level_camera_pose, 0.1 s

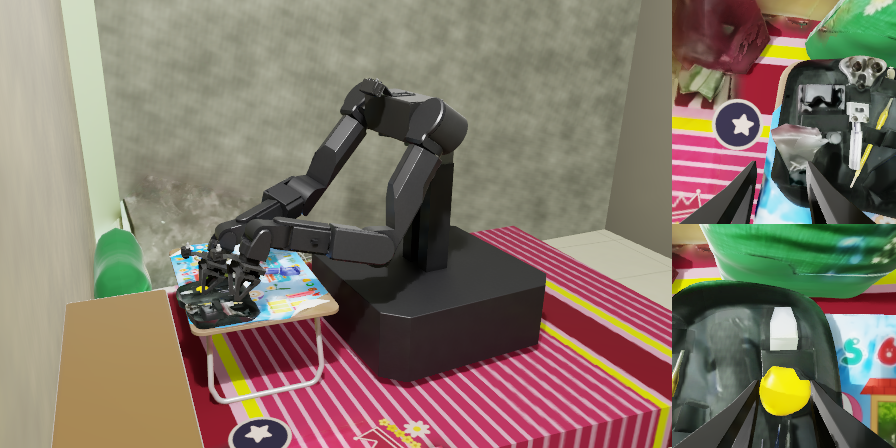R -381 778 1593, -41 90 -16, -36 0 93, 40. L -259 710 1420, -37 91 -21, -49 0 87, 38. Base. Camera 796, 0 34 94, 100 0 0
R405694648459590484464500593040 L435678605463591479451500587038 B500500500

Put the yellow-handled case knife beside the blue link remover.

L435678605463591479451500587039
